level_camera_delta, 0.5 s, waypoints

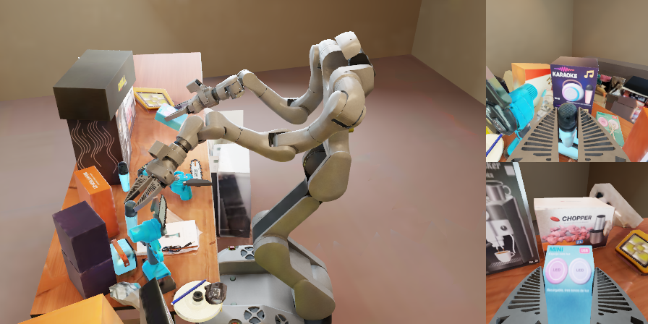R -323 1084 1970, -85 49 20, 23 1 97, 91. L -349 999 1224, -56 39 -73, -79 -1 61, 34. Base. Camera 1228, 0 56 83, 100 0 0

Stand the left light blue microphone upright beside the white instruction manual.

R507484355502463505478 L445556647507551491489 B500500500
